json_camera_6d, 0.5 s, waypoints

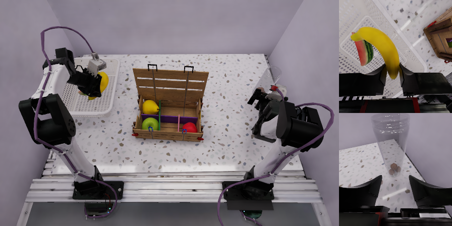R 459 -79 942, 33 -75 58, 94 30 -15, 86. L -337 -100 901, 39 7 92, 75 54 -37, 35. Camera 850, 0 -50 -87
{"right": {"position": [0.459, -0.079, 0.942], "rotation": [0.060, -0.594, -0.802, 0.942, 0.300, -0.151], "gripper": 0.086}, "left": {"position": [-0.337, -0.100, 0.901], "rotation": [0.527, -0.835, -0.158, 0.753, 0.545, -0.368], "gripper": 0.035}}

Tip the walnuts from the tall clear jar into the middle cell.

{"right": {"position": [0.459, -0.079, 0.942], "rotation": [0.054, -0.592, -0.804, 0.943, 0.294, -0.153], "gripper": 0.087}, "left": {"position": [-0.329, -0.120, 0.858], "rotation": [0.457, -0.881, -0.126, 0.825, 0.472, -0.311], "gripper": 0.019}}
